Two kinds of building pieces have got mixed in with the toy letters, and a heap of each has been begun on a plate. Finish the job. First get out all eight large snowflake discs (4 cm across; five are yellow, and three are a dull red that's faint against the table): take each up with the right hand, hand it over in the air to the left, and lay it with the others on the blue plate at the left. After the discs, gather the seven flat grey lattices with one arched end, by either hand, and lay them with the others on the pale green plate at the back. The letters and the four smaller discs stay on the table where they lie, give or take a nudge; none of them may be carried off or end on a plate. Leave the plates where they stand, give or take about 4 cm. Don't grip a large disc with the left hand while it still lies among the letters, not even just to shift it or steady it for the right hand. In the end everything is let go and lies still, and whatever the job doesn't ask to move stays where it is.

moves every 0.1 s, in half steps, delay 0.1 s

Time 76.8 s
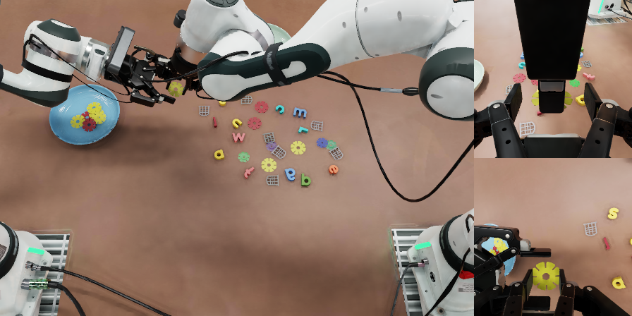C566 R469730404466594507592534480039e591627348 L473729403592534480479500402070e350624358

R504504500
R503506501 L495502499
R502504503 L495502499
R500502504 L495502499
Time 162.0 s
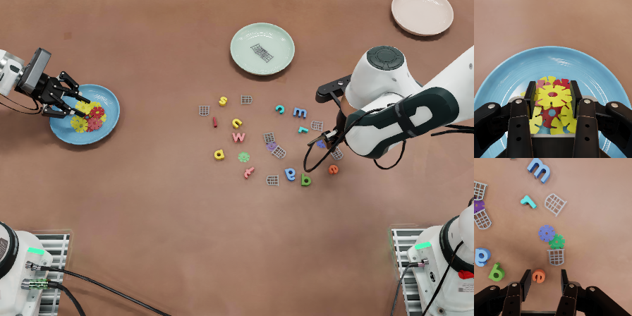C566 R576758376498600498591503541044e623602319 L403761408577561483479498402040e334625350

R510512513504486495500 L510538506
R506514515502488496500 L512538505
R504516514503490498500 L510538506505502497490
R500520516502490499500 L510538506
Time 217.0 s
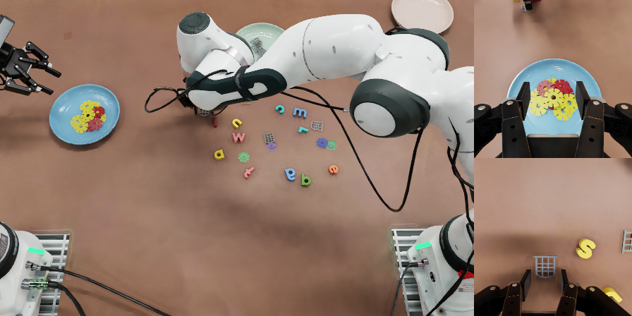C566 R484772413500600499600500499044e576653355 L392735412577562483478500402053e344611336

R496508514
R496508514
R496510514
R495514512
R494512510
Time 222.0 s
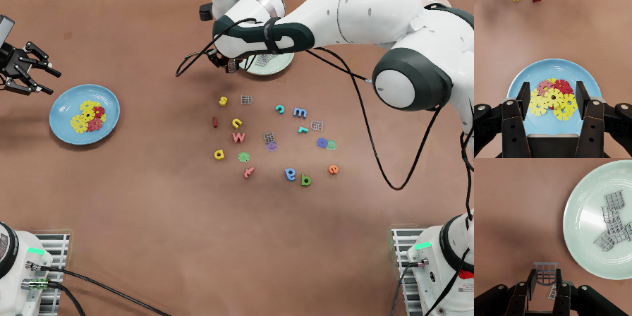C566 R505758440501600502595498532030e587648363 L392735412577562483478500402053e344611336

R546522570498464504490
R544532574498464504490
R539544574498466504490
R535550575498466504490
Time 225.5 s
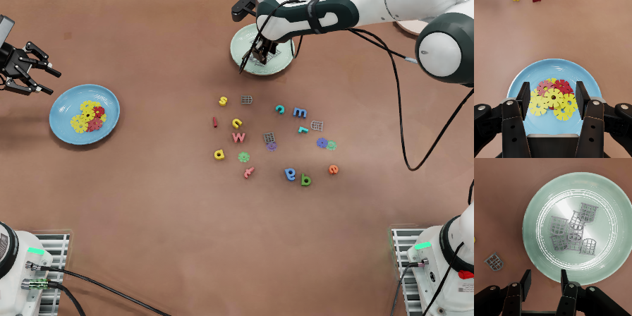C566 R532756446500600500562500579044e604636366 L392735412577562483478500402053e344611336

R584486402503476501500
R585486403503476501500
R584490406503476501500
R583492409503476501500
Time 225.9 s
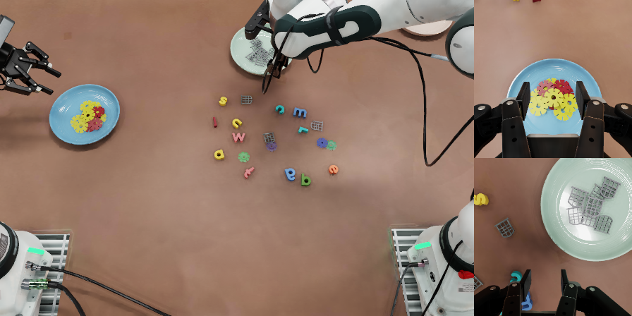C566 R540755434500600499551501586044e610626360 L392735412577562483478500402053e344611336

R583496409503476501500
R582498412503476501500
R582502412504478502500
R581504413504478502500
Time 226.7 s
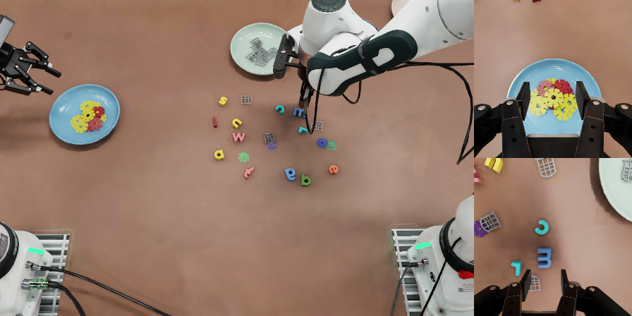C566 R556759412501600498528502596044e617615349 L392735412577562483478500402053e344611336

R543498463504494502500
R540498469504496502500
R539498475505498501500
R535498477505498501500
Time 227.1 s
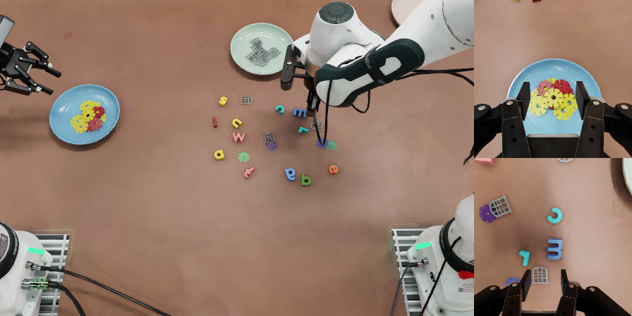C566 R560761407501600498522502597044e618613347 L392735412577562483478500402053e344611336

R534498480505498501500
R534498482505498501500
R533496485505498501500
R533496485505498501500
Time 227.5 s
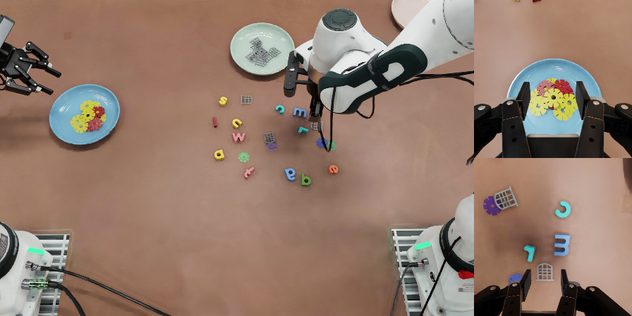C566 R562762404501600498520502598044e618613346 L392735412577562483478500402053e344611336

R533496485
R531492489505500501500
R527490495505502501500
R525486499506502503500
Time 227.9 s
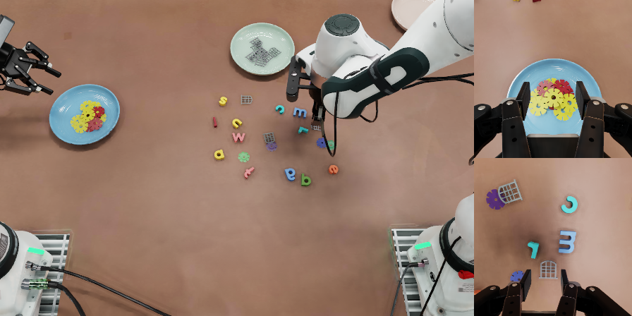C566 R563764402501600497518502598044e619612346 L392735412577562483478500402053e344611336

R523486500506504503500
R523486500505504501500
R522486498505504501500
R520486498
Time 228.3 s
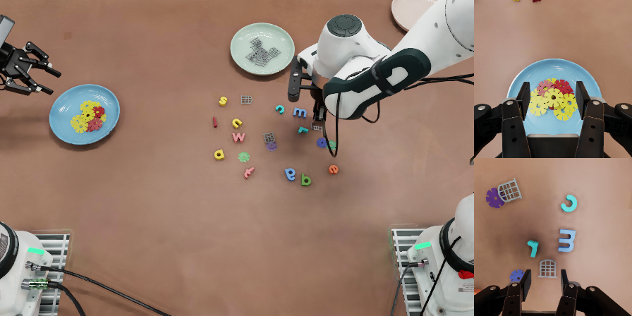C566 R564763402500600498518502598044e619612345 L392735412577562483478500402053e344611336

R515490498
R508494498
hold
R496502500
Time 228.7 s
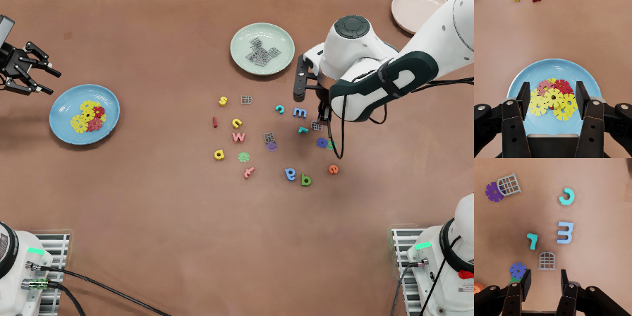C566 R567762402500600501518499598044e620610342 L392735412577562483478500402053e344611336

R494504501
R494504501
R494504501
R494504501
R494504501
R494504501
R494504501
R494504501
R494504501
R494504501
R494504501
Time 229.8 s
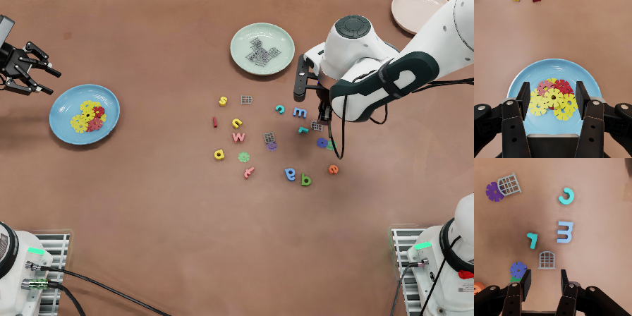C566 R567761402500600501519499598044e620610342 L392735412577562483478500402053e344611336

R496506500
R496504500
R497504499
hold
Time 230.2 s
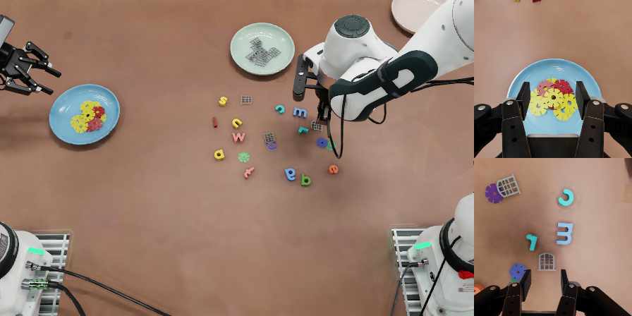C566 R566762402500600500519500598044e620610343 L392735412577561483478500402053e344611336

hold
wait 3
R500518500
R497534499
R496546500
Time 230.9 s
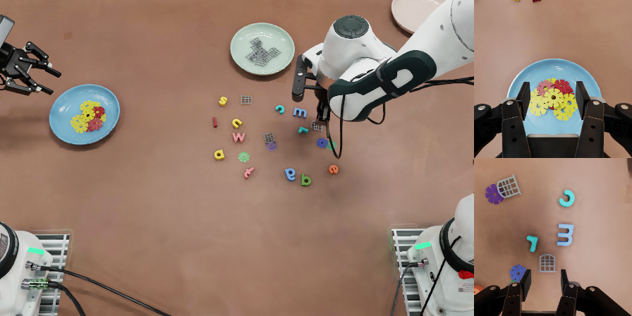C566 R566763402500600500519500598044e620611344 L392735412577561483478500402053e344611336

R495542503
R496542505
R498536508
R499530510
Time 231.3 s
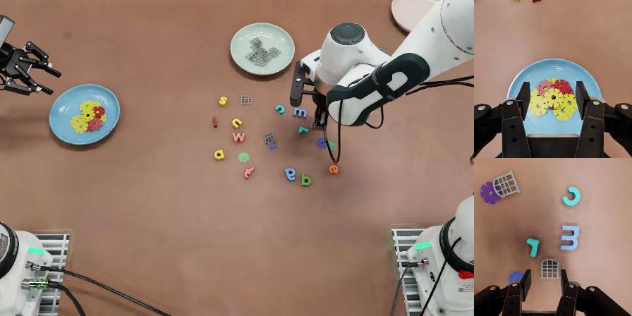C566 R565768401500600499520501598044e618614348 L392735412577561483478500402053e344611336

R501526509
R500524507
R500524507
R500520507
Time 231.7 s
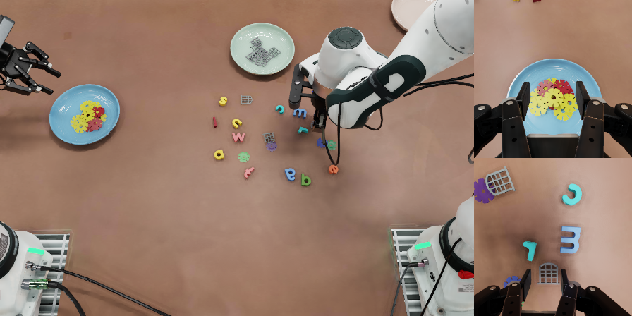C566 R565772401500600499520501598044e617616350 L392735412577561483478500402053e344611336

R500514507
R501508506
R501504506
R501502506
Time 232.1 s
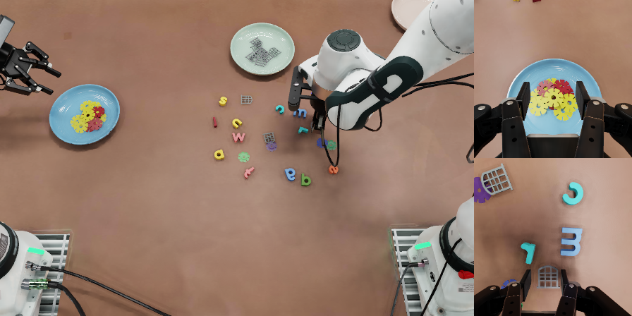C566 R565774401500600499520501598044e616617352 L392735412577561483478500402053e344611336

R502506503
R501508502
R500508500
R500506500
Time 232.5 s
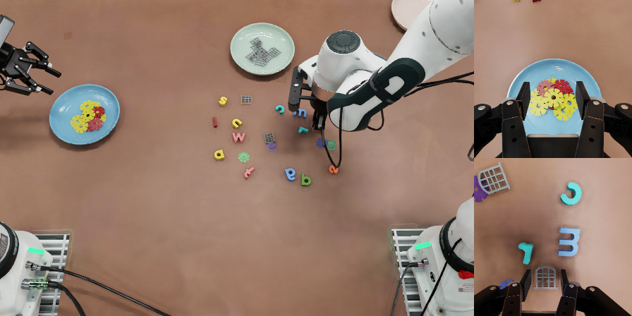C566 R565774402500600500519500598044e616617352 L392735412577561483478500402053e344611336

hold
hold
hold
hold
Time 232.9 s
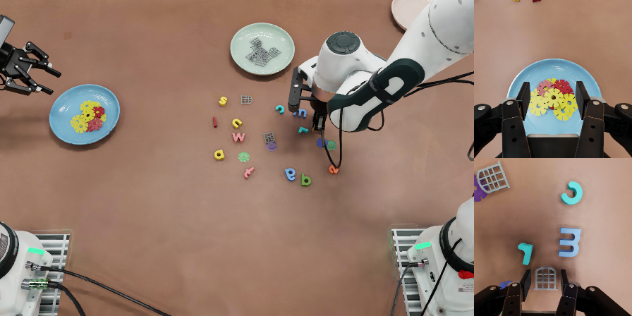C566 R565775402500600500519500598044e616617353 L392735412577561483478500402053e344611336

R500500500500500500493
R500500500500500500493
R500500500500500500493
hold
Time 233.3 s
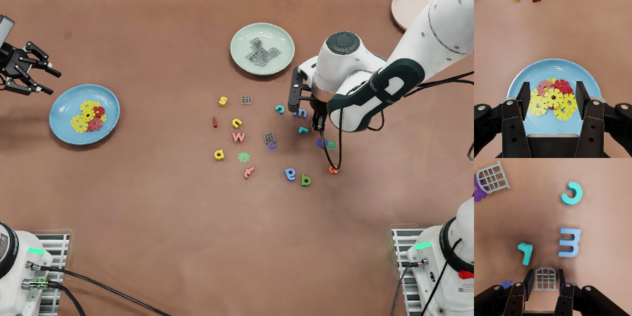C566 R565775402500600500519500598037e616617353 L392735412577561483478500402053e344611336

hold
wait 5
R500500500500500500463
R500500500500500500463
R500500500500500500465
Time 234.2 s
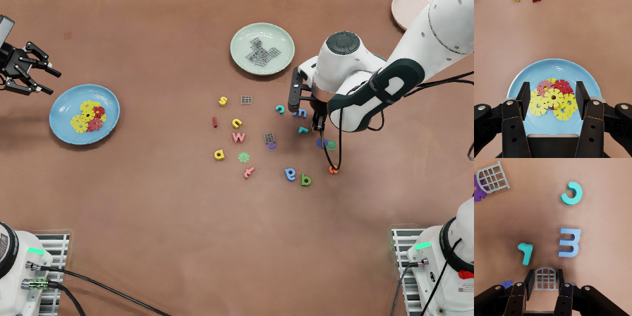C566 R565775402500600500519500598033e616617353 L392735412577561483478500402053e344611336

R500500500500500500470
R500500500500500500470
R500500500500500500470
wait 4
R500484500
R501466502
R494440513
R491418524
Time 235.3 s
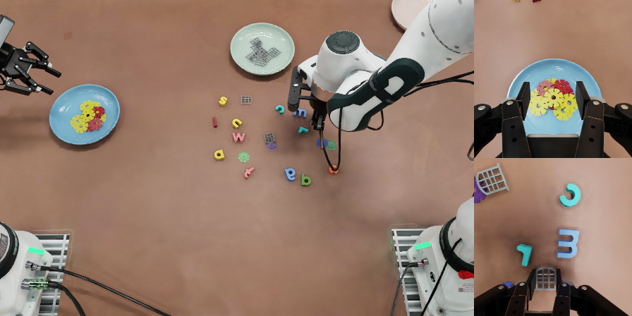C566 R564774403500600501519499598030e616617352 L392735412577561483478500402053e344611336

R488408539
R485408553497496499490
R481422562
R474438566498494501490
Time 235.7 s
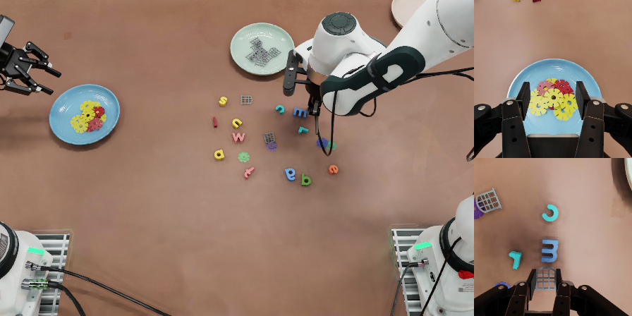C566 R561764411500600503520497598030e618615350 L392735412577561483478500402053e344611336

R471454568497494502490
R465468570495494503490
R459482573492494502490
R455492578492494502490
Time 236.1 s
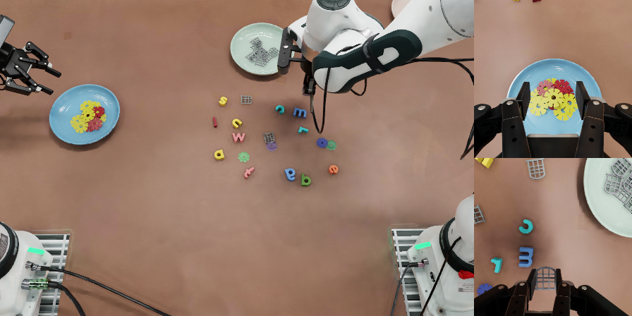C566 R557757422500600506518494598030e618616351 L392735412577561483478500402053e344611336

R452500580492492502490
R449504583492492502490
R450508585494492501490
R451508587494492501490
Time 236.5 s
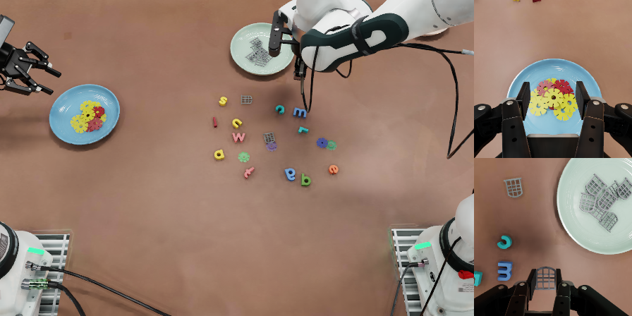C566 R552756433499600505518495598030e616621357 L392735412577561483478500402053e344611336

R451512587496490500490
R451514587496490500490
R453518589496490500490
R453520589497490499490
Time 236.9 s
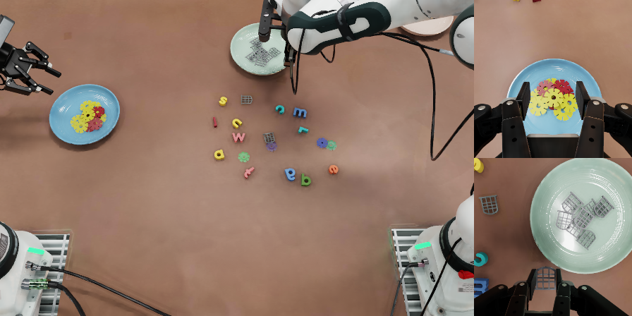C566 R545757448498600505516495599030e612631366 L392735412577561483478500402053e344611336

R453524589498490501490
R453528589498490501490
R453536586498490501490
R455540585497490499490
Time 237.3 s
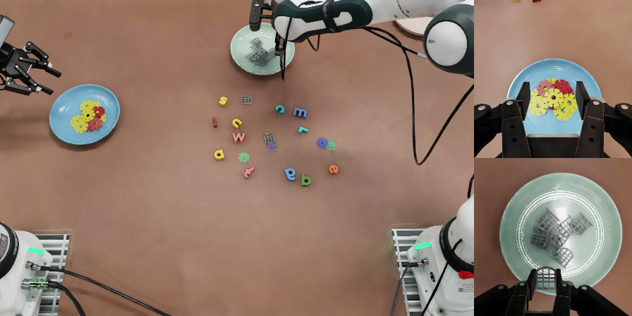C566 R539761460497600506515494599030e608642372 L392735412577561483478500402053e344611336

R459542573497492499490
R462540562497492502490
R471530545497492502490
R477520532497492502490
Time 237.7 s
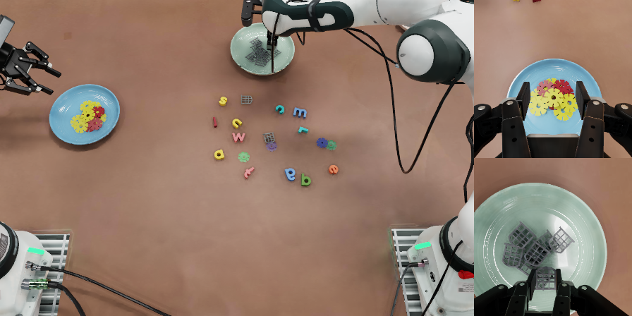C566 R535769470497600506514494599030e603656377 L392735412577561483478500402053e344611336

R486504520497492499490
R489494509497492499490
R492486502497492499490
R494484497496492500490
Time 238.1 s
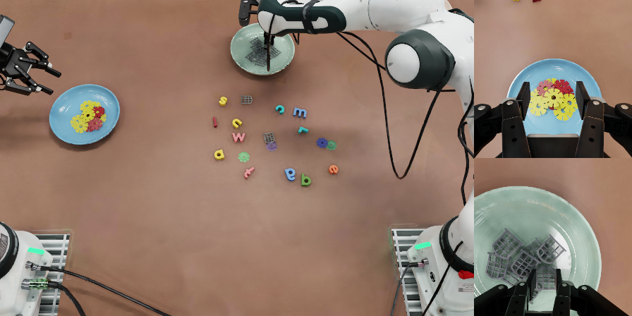C566 R533772474497600507514494599030e601663379 L392735412577561483478500402053e344611336

R495486496496492500514
R497488495496492500514
R495490496496494500514
R494492494497496502508
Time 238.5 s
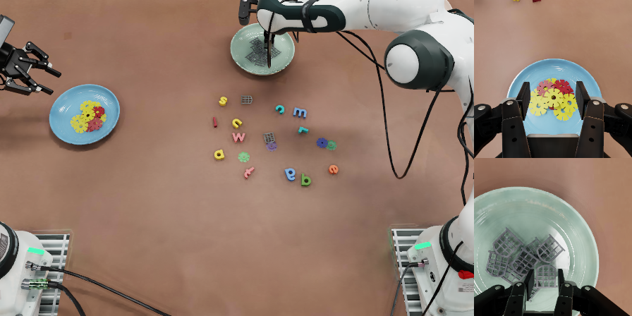C566 R533771474498600507512494599036e601664379 L392735412577561483478500402053e344611336

R492496495
R492500495
R495502496
R498502497
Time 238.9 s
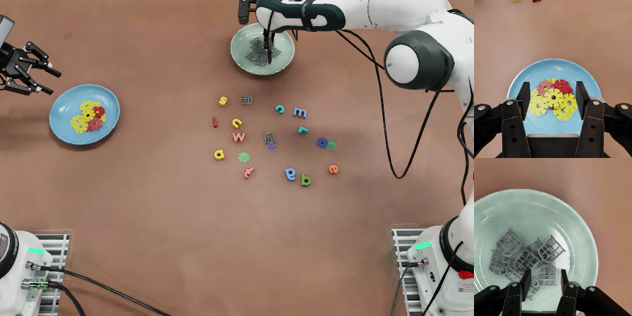C566 R533770474498600506510494599044e601664378 L392735412577561483478500402053e344611336

hold
hold
hold
R499482498
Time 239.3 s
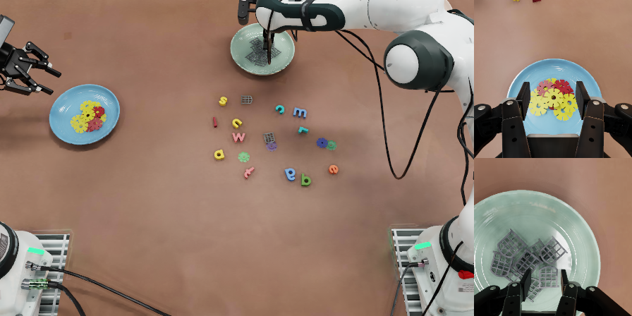C566 R532770473497600505510495599044e601664379 L392735412577561483478500402053e344611336

R498464497
R493442481
R493422465
R491416438498498497500
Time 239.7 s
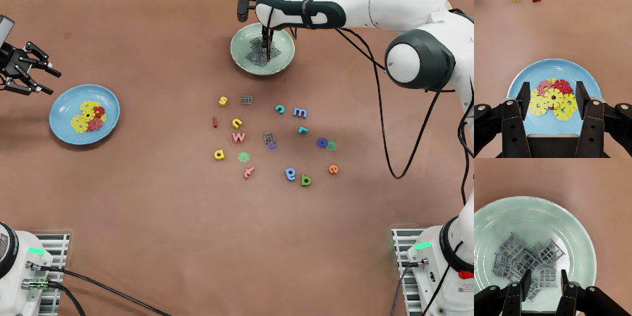C566 R531768474496600505510495599044e601663379 L392735412577561483478500402053e344611336

R492420416496496493500
R495436398496496493500
R497450388495498491500
R499468384498500492500
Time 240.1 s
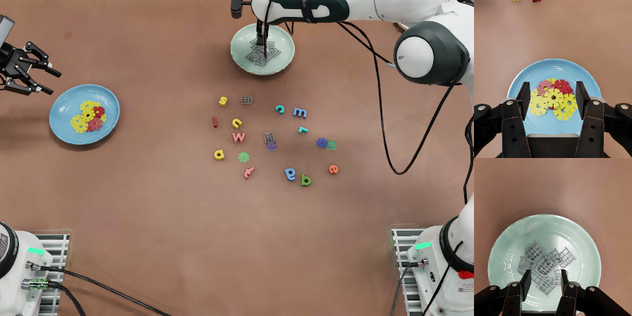C566 R526758468495600504506496600044e601655376 L392735412577561483478500402053e344611336

R499478384498502492500
R496488386500502493500
R495494389501502495500
R494502392501502495500
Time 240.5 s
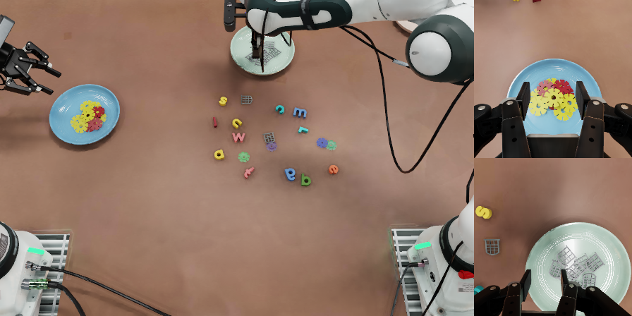C566 R522755451497600500503500600044e602645371 L392735412577561483478500402053e344611336

R495506394501502495500
R505502423504504495500
R508504430504504495500
R508506439505504497500
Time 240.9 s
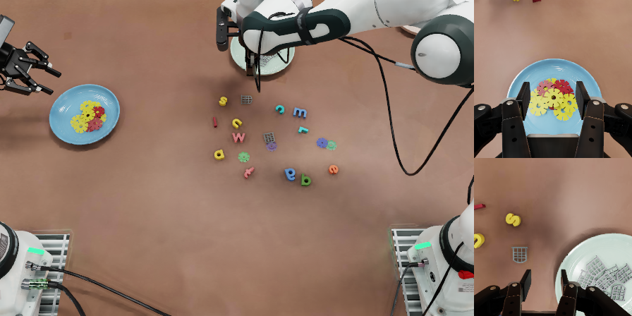C566 R518757438498600498501502600044e601640368 L392735412577561483478500402053e344611336

R509508441505504497500
R510504454505504497500
R512504461507504496500
R514504469507504496500
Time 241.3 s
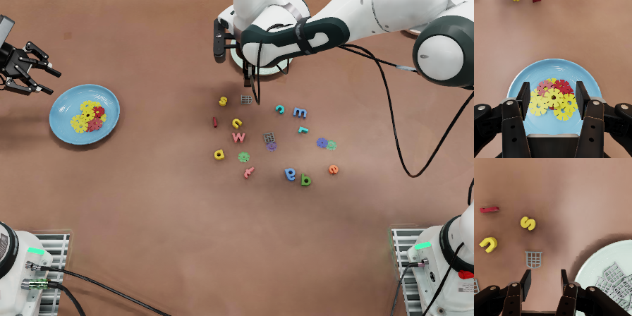C566 R516760431498600497500503600044e600638366 L392735412577561483478500402053e344611336

R513504471507506496500
R514504473507506496500
R516502476507504496500
R516502479507504496500
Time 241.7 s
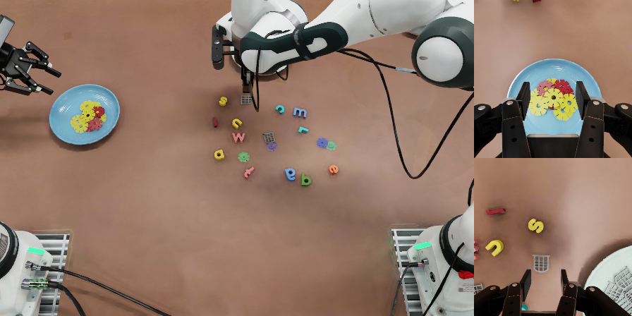C566 R515762427498600496500504600044e599638366 L392735412577561483478500402053e344611336

R516502479509504495500
R514502480510504497500
R516500484510504497500
R519496489510504497500
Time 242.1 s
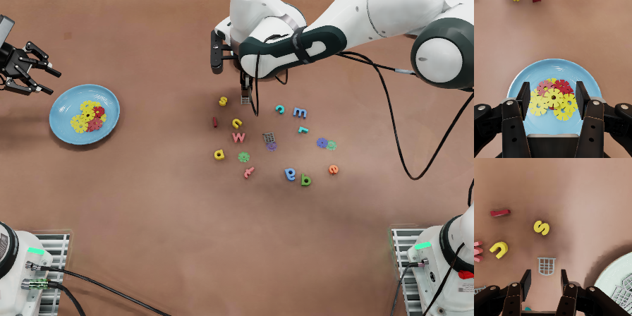C566 R514763425498600496499504600044e599638365 L392735412577561483478500402053e344611336

R522492494509506495500
R522490498509506495500
R522490498509506495500
R522490498509504495500
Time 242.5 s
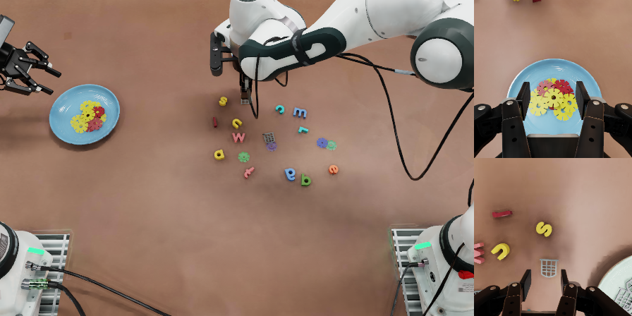C566 R514764424498600496500504600044e599638365 L392735412577561483478500402053e344611336

R522492498509504495500
R520496495507502496500
R515500494
R507504496
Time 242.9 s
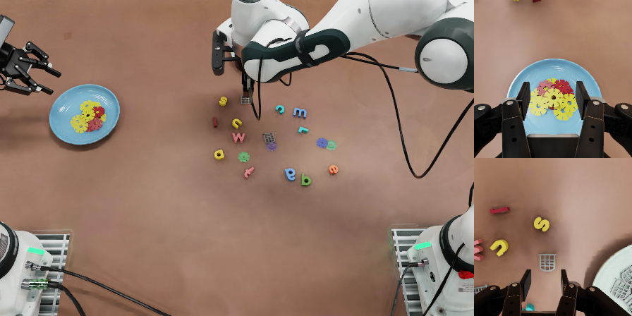C566 R516762425499600499502501600044e599636364 L392735412577561483478500402053e344611336

R502504499
R497504502
R495504503
R495504503
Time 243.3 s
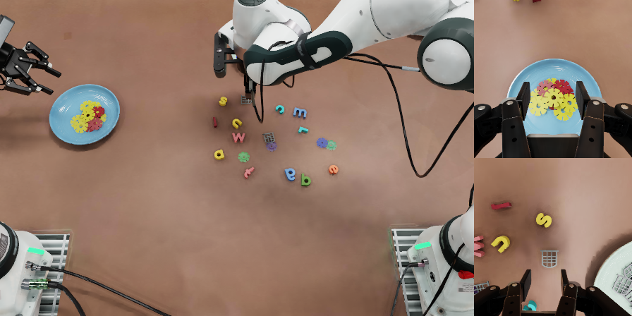C566 R517762424500600500502500600044e600635363 L392735412577561483478500402053e344611336

R495504503
R495504503
R495504503
R495504503
R495504503
R495504503
R495504503
R495504503
R495504503
R495502503
R497502502
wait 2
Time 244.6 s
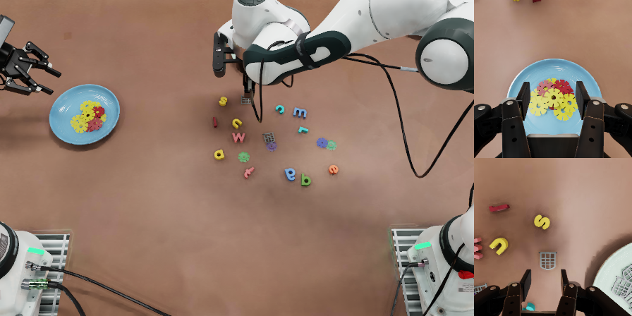C566 R516763424500600500502500600044e599635363 L392735412577561483478500402053e344611336

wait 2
R501498497
R499518498
R497534502
R495544503
R494540506
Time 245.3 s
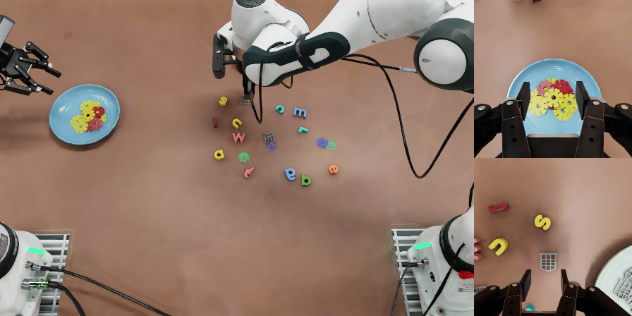C566 R516764424500600500502500600044e599636364 L392735412577561483478500402053e344611336

R493538509
R495532508
R495526508
R497524506
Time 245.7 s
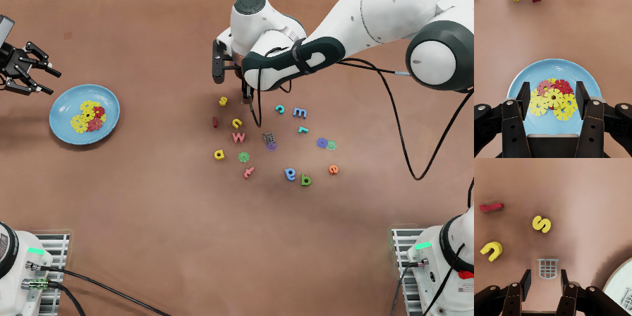C566 R516770424500600499501501600044e598640366 L392735412577561483478500402053e344611336

R497522506
R500522507
R500516507
R499512505
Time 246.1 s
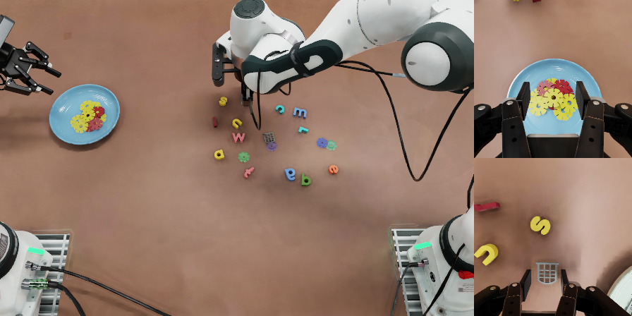C566 R516773424500600499501501600044e597642366 L392735412577561483478500402053e344611336

R499506505
R499502505
R499502505
R499504505
R500508504
